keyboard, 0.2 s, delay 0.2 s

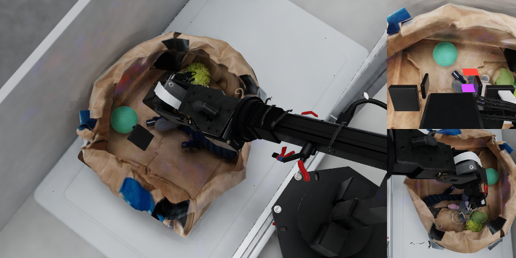R -62 699 240, -45 87 18, 48 7 87, 57. Camera 779, 0 96 29, 100 0 0

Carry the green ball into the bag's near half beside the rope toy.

-
